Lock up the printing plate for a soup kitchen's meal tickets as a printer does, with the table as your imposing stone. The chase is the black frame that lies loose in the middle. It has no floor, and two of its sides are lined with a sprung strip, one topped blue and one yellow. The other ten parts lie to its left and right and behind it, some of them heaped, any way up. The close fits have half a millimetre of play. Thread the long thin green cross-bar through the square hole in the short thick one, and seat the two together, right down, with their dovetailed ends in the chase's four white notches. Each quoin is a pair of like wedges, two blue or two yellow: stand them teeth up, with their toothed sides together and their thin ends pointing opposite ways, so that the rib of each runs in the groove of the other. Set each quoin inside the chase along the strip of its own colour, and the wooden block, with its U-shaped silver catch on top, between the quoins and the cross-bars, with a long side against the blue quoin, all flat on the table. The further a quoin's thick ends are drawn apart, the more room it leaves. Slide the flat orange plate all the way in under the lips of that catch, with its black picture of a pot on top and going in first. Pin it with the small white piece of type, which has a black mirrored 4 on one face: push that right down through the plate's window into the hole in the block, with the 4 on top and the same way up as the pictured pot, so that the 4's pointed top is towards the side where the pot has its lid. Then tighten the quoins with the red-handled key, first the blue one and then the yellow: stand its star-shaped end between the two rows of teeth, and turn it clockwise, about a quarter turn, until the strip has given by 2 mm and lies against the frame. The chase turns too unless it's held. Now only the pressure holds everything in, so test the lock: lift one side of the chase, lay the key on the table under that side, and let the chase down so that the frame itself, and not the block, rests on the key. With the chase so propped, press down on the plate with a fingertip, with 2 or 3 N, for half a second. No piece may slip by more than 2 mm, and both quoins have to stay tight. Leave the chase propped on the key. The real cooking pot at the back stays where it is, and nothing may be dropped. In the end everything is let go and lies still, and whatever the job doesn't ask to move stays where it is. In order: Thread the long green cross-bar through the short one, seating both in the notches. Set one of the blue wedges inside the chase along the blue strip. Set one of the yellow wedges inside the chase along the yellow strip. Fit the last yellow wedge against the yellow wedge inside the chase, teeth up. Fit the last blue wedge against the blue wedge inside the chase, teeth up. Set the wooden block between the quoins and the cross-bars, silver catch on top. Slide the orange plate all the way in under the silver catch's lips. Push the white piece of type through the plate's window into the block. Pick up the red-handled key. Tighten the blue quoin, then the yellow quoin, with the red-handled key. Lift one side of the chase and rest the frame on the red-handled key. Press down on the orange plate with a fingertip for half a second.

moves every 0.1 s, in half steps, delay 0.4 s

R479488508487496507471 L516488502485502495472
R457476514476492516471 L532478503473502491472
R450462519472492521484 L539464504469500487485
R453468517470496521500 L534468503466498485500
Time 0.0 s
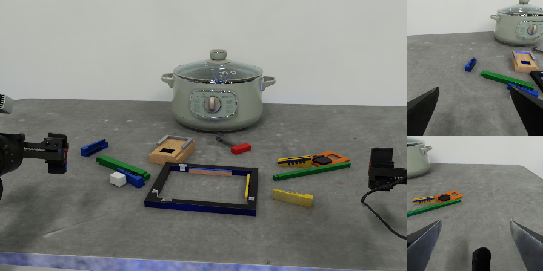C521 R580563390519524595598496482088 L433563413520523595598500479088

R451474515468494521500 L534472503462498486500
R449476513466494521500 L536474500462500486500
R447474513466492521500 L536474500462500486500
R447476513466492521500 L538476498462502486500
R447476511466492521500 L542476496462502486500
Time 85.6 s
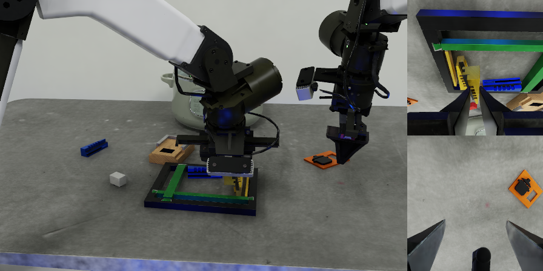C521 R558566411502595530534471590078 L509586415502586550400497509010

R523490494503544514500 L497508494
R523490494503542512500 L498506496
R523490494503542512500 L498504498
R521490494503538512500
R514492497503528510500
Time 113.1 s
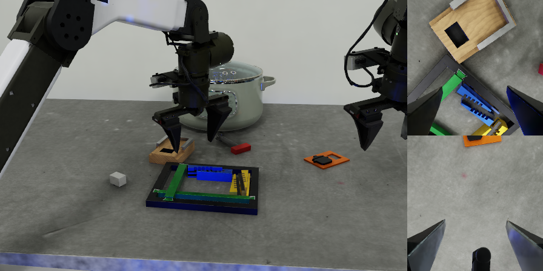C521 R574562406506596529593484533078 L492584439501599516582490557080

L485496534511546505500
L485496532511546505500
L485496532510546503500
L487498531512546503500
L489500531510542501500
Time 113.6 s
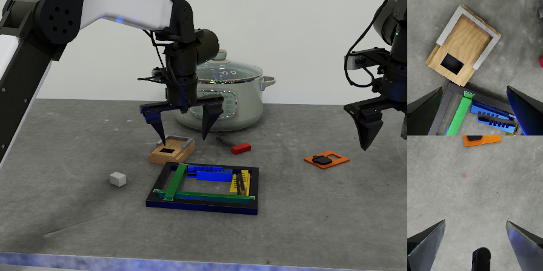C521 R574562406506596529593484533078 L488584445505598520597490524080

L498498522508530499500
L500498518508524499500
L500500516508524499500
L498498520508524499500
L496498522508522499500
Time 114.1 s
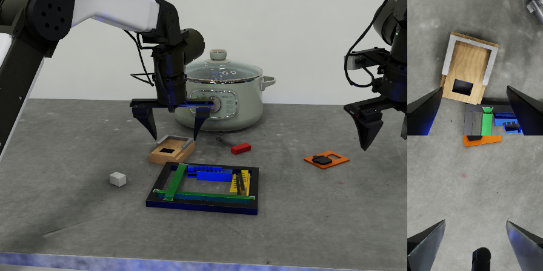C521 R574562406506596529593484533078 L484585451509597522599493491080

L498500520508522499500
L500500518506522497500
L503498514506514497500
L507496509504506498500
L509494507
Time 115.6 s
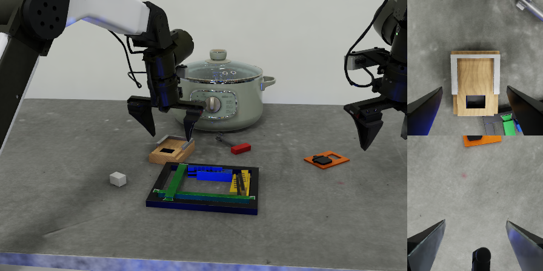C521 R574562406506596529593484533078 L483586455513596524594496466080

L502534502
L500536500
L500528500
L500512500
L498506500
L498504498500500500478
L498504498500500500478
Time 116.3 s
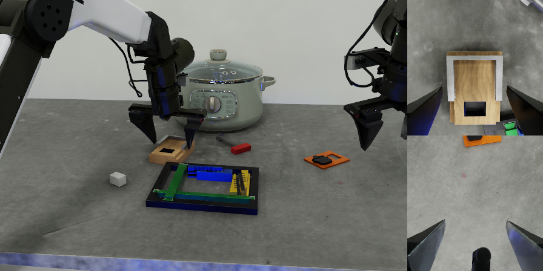C521 R574562406506596529593484533078 L483590455513596524594495466080

L498502498500500500489
L498502498500500500491
L498502498500500500491
L498502498500500500491
hold
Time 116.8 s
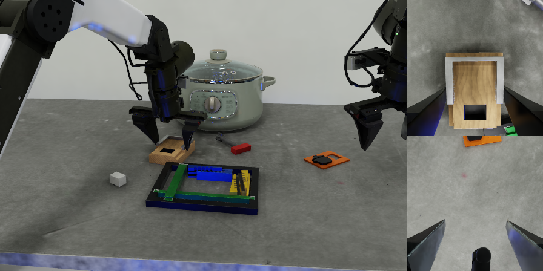C521 R574562406506596529593484533078 L484591456514596525594495466068

hold
hold
hold
L498494498
L498486498
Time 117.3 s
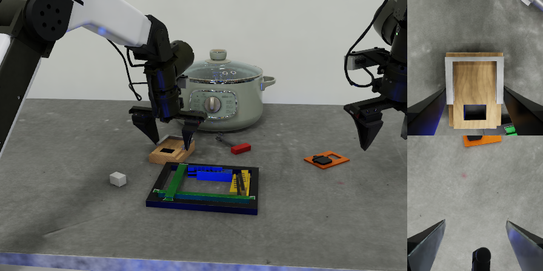C521 R574562406506596529593484533078 L484591456514596525594495466068

L498470498
L500454500
L511452485502518500490
L519458470502534498490
L525468463502544498490
L528476461502546498490
L528478461504546500490
L527480463504546500490
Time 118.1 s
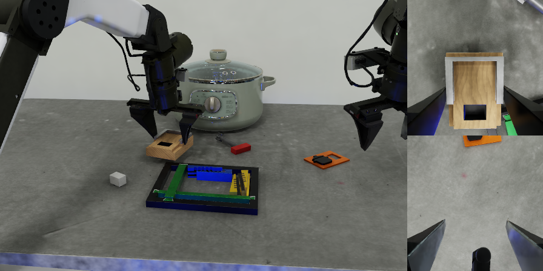C521 R574562406506596529593484533078 L483586453514596523592496461068

L527482463504546498490
L527484463504546496490
L528484463504548496490
L531484465506548495490
L530486463506548495490
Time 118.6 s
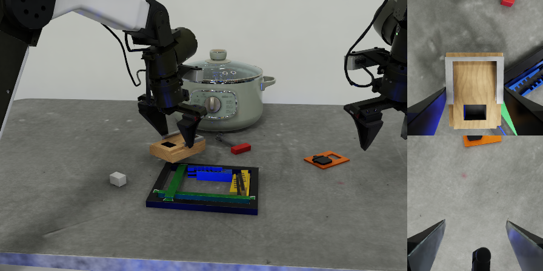C521 R574562406506596529593484533078 L489584442521597515573495431068

L528486463504546496490
L528488463504546496490
L528490459502546496490
L528492457502548496490
L526492461502544496490
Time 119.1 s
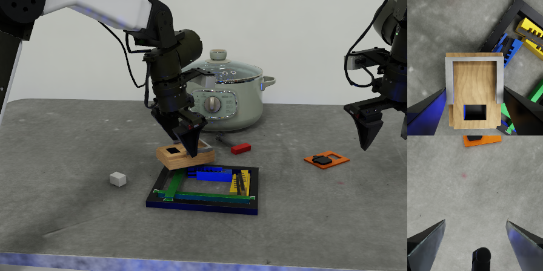C521 R574562406506596529593484533078 L494583431525597506543495410068

L520490474502530496490
L518492478502524496490
L516494480502524496490
L518494478502522496490
L516494482502520496490
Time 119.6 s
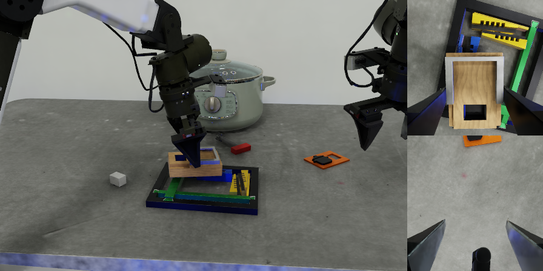C521 R574562406506596529593484533078 L499584421526597497511494401068

L515492484502516496490
L515492486499514494490
L517494484499514494490
L517494484499516494490
L513494491500510496490
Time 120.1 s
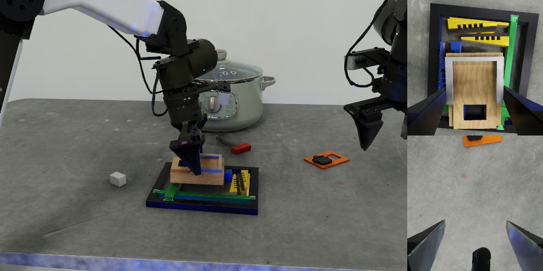C521 R574562406506596529593484533078 L500586416525597494495495400068

L512490495500506496490
L510490497
L508492497
L508492499
L510492499
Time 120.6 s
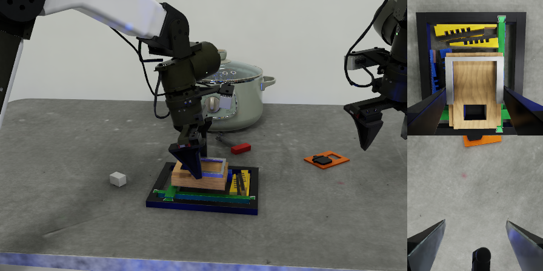C521 R574562406506596529593484533078 L501586413525597491486494401068

L508492499
L504496498
hold
hold
hold
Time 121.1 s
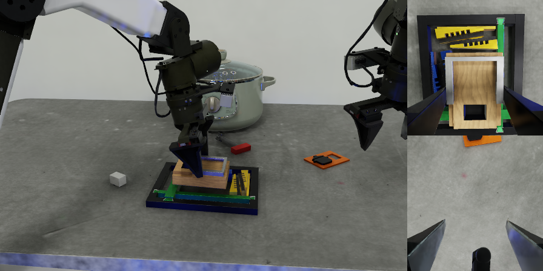C521 R574562406506596529593484533078 L502585413526596491485495401068

L502504500502498498490
L502508500
L502510500
L504508502502498496490
L506504501
L508500503
L508500503
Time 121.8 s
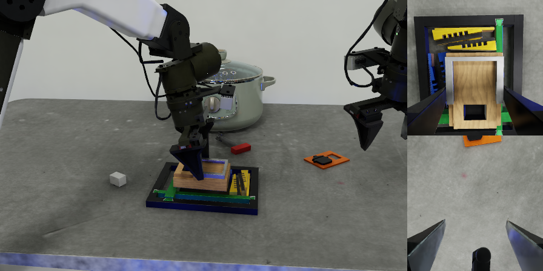C521 R574562406506596529593484533078 L502587413526596491485495401068

L508500503
L506504503
L504508502
L502510502
L502514502
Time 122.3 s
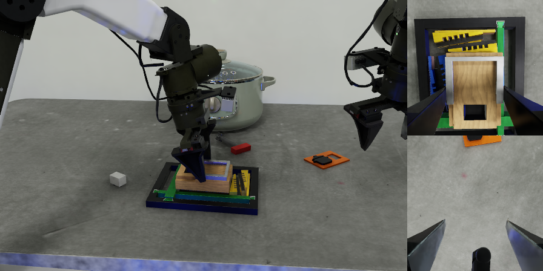C521 R574562406506596529593484533078 L503587413528596491485495401068

L502510502
L500506502
hold
hold
hold
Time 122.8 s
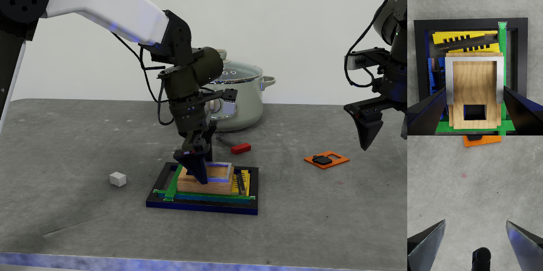C521 R574562406506596529593484533078 L504589413528596492485496401068

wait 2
R500508518500516502490 L500508500
R498518538500532504490 L500514500
R497522551502542504495 L500514500
R495520553504546504500 L500510500
R497520553504548504500 L500504500
R499520552504548502500
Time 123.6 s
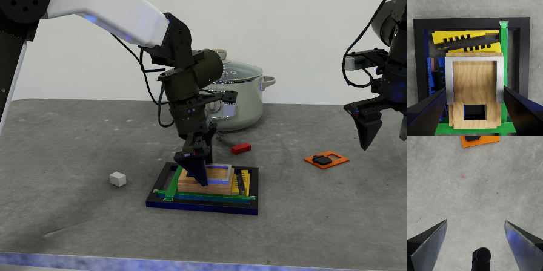C521 R574563408507596528595485528071 L504590413528596492486496401068

R499520552504548502500 L500502500500498500514
R499520550504546502500 L500502500500498500509
R499522550504546502500 L498502500500498500505
R499522550504548502500 L496502498
R499522550502548502500 L496502498
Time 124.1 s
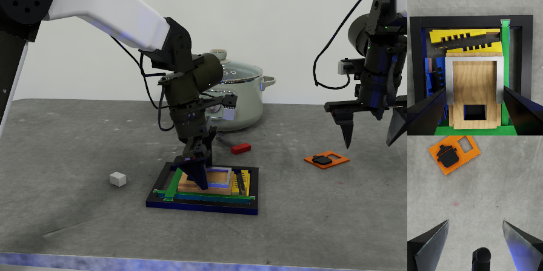C521 R573569420513596526599488494069 L504591413528596492486496401069

R499522550502548502500 L496502498
R501524546502546502500 L496492498
R500524542500546502500 L496482498
R502524542500546500500 L498464498
R502522538500544500500 L502454502
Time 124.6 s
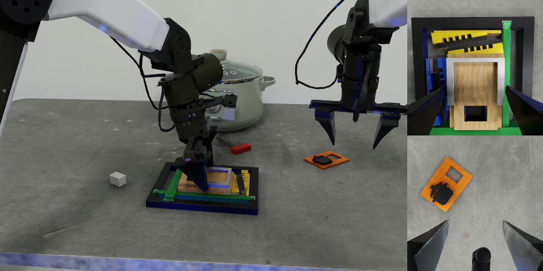C521 R573574432519596522591491459069 L505591413529595492487496401077

R502516524500532498500 L502464502
R504514518498526498500 L502482500
R504514518498524498500 L502492500
R504516516498522498500 L502492502
R505514510498518496500 L502494504
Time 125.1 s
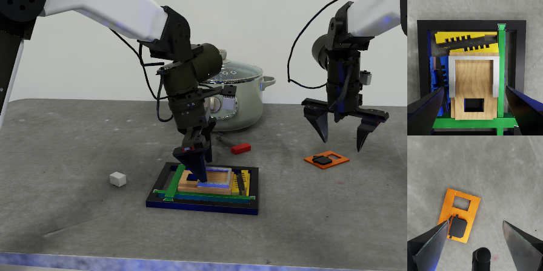C521 R572579443523596516573495432069 L504586413528596492487495401077

R505510510498516496500 L502494504
R504508504498510496500 L504492504
R504510504498508496500 L502494502
R505510506498510496500
R505512508498514496500
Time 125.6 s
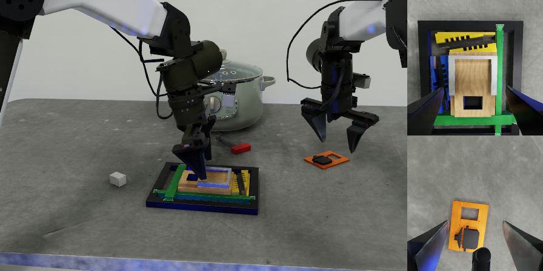C521 R571581447524596513561496421069 L504585413528596491487494401077

R504510504498510496500
R506508499497506494500
R506506495497502494500
R506506495497500494500
R506506495497500494500
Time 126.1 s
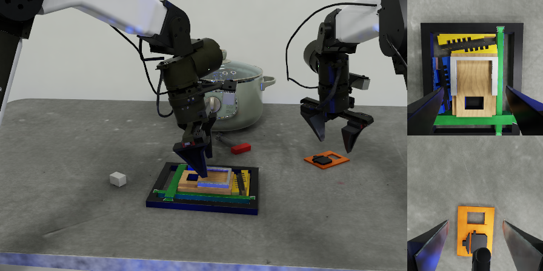C521 R571582450524596512554497416069 L504585413528595492487495401077

R508506495497500494500
R506506495
R504504496
hold
hold
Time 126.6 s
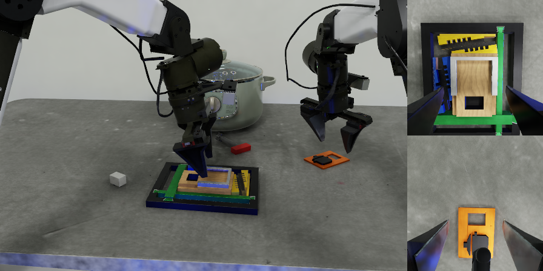C521 R571582450525596511553496415069 L504585413528596492487495401077

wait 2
R498518502 L474496501500486502500
R498536502 L446490501500470502500
R498536504 L430484505500458502500
R499524506 L432484507502456500500
R499508506 L434486505500456500500
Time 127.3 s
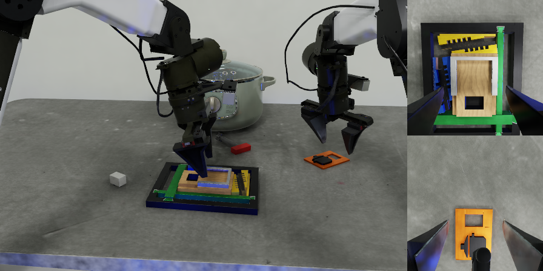C521 R572583449526596510553495415069 L503584413528596492488495401077

R498504504 L432488505500456500500
R498504500500500502477 L430488505502456500500
R500506500498500502477 L432486503502456502500
R500506498498500502488 L432484505502456502500
R500504498498500502491 L430486503500456500500
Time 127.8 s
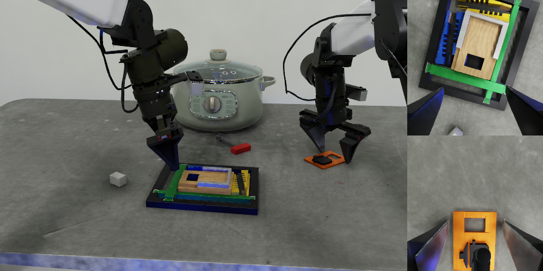C521 R572588450527596511553494415068 L488581414528596501519496402077

R498504498498500502491 L428488503500456500500
R498504498498500502490 L430486501500456502500
R498496498 L430486501500456502500
R498488498 L428486501500456502500
R498472498 L428486499500456502500
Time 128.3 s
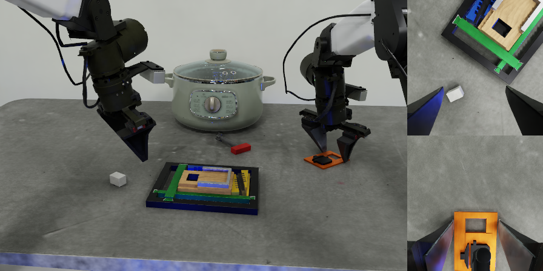C521 R572588450527596511553495415056 L471577416525596512551497414077

R500456500 L430486499500456502500
R480452498504484500490 L428486499500458502500
R459452492504468500490 L428486499500458502500
R442456488504458500490 L428486499500456502500
R442460488506456499490 L428486499500456502500
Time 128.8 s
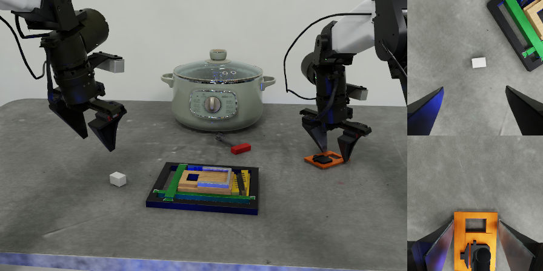C521 R571587449526596508553493416056 L453573417518596520578498437077

R447464489506456497490 L442490500500466502500
R447466491506456499490 L458492500500474502500
R445468491506456499490 L478494500502486500500
R445470491506456499490 L490496501502494500500
R445472491508456499490 L496498502
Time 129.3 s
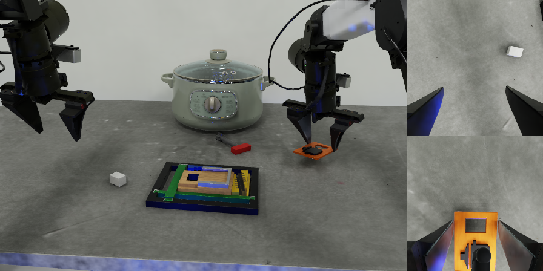C521 R561580445522597514573493432056 L435569418510596525594499466077

R445474489508456501490
R445474491506456501490
R443474494506456501490
R443478492506456501490
R443480490508456501490
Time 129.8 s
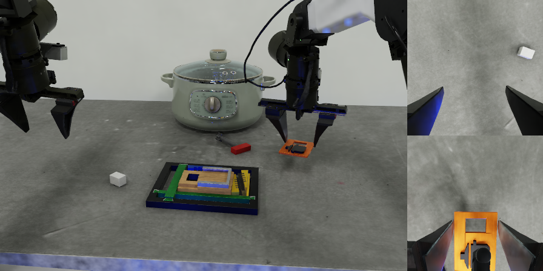C521 R548577441516597520592493461056 L431569418507596526597500474077

R443480490508456501490
R441478492508456501490
R441478492506456503490
R441480490506456503490
R441480490508456503490
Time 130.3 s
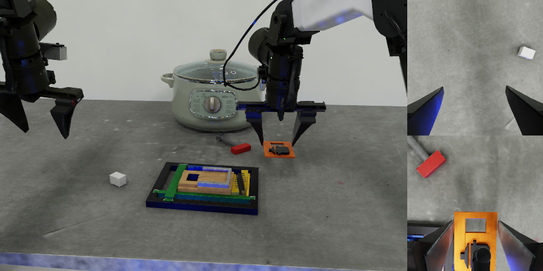C521 R535576437507597524600494495056 L431569418507596526597500474077

R439478490508454503490
R439478490506454503490
R439480490506456503490
R441486488506456503490
R440488486504456504490
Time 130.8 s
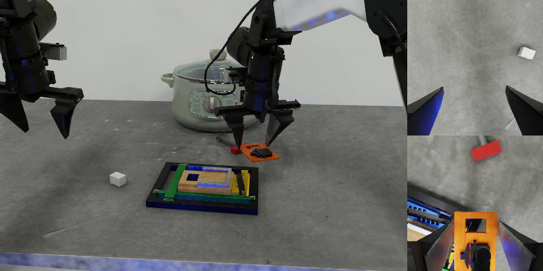C521 R522575433498597525595495529056 L431569418507596526597500474077

R439486488504456504490
R438488486504456504490
R438490484504454504490
R438492484504454504490
R440494484504454504490
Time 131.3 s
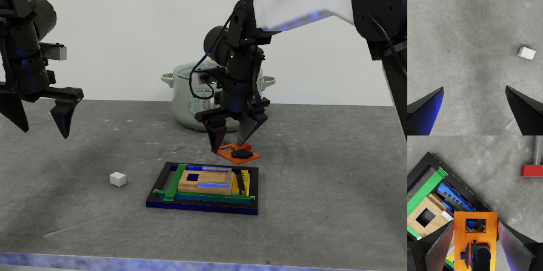C521 R508574429489597523580495560056 L431569418507596526597500474077

R440496484504456504490
R438498482504456504490
R442498484503458506490
R459494490503470506490
R467494493503476506490
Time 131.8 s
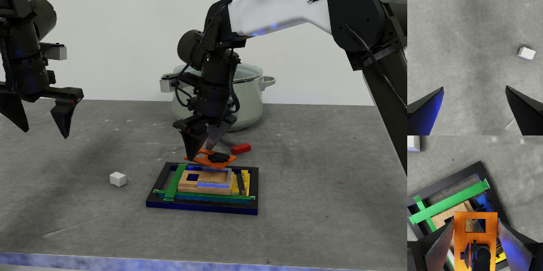C521 R495576425481597518554495584056 L431569418507596526597500474077

R467496495502478504490
R465496491502478504490
R469496491503482506490
R473492495503486506490
R480488500503492506490
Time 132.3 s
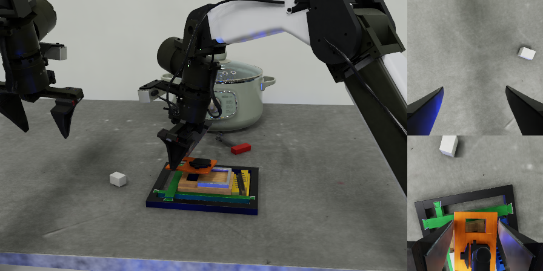C521 R486579421477597512531495595056 L431569418507596526597500474077

R480490498503490506490
R480492496503490506490
R476494496501488506490
R476490496501488506490
R484488498503492506490
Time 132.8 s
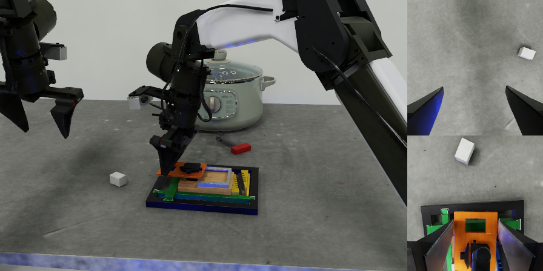C521 R481580420476597510521495598056 L431569418507596526597500474077

R488486499503496506490
R490486501
R488484503503498506490
R488484503503498506490
R488484501503500506490
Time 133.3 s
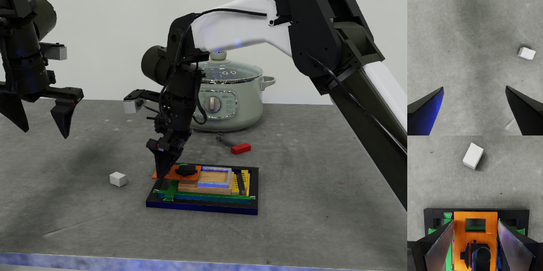C521 R479582419476597508514496599056 L431569418507596526597500474077

R492488501
R494490501
R496494500
hold
hold
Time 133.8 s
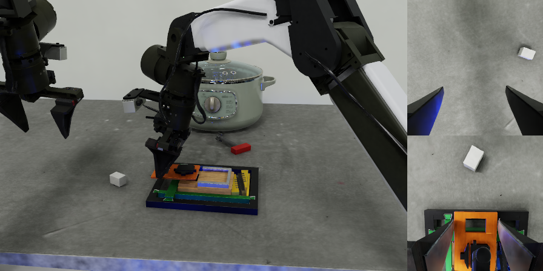C521 R478581419474596508514495599056 L431569418507596526597500474077

hold
R500504500
R502510500500500504490
R504516500
R504514502
R508510501
R512506501
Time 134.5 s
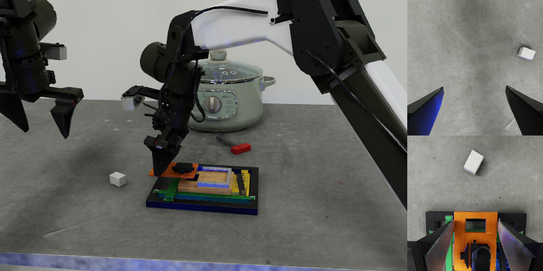C521 R478580419473596509514495599056 L431569418507596526597500474077

R510502501
R506502501
R504502502
R504504500
R504504500
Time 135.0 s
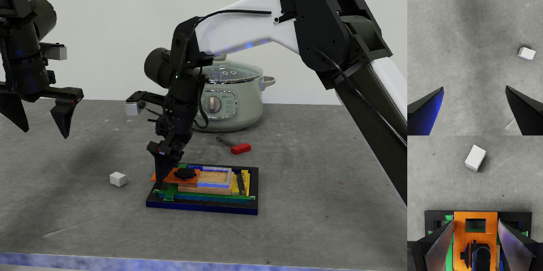C521 R479582418472595509514495599056 L431569418507596526597500474077

R504504500
R502502502
hold
hold
R504500500
R508500499
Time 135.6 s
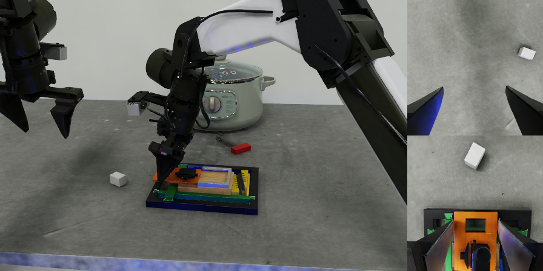C521 R479583418472595509514495599056 L431569418507596526597500474077

R508500499
R508500499
R508502499
R508500499
R504500500
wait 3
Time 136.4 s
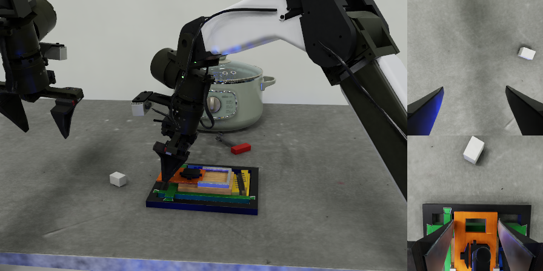C521 R481583418472596509514495599056 L431569418507596526597500474077

R512502499
R522502496
R526502495500500498490
R526504495500500496490
R516502498500500496514
R506502499500500498507
R504502500
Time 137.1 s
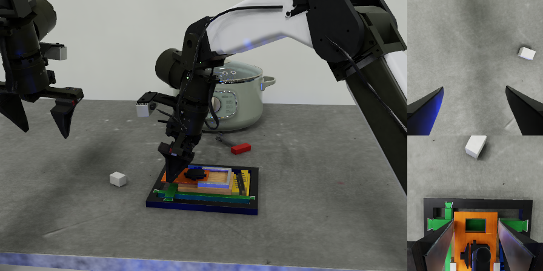C521 R484583418472595509513495599056 L431569418507596526597500474077

hold
hold
hold
hold
hold
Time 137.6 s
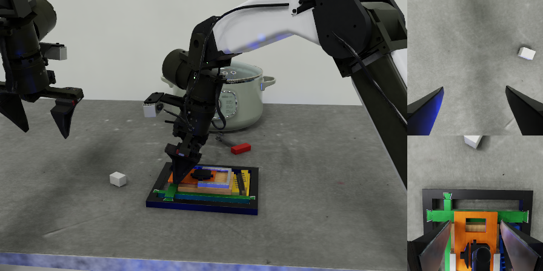C521 R486583417472596508514495599063 L431569418507596526597500474077

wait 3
R500490500
R500480500
R504482502500500500460
R508490503500500500460
R510496503500500500460
R510498503500500500470
R511498505500500500484
R510498503
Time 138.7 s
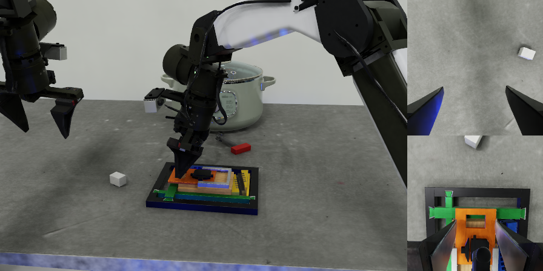C521 R487581417473596508514495599039 L431569418507596526597500474077

R506498501
hold
R498510498
R500518498
R510514499
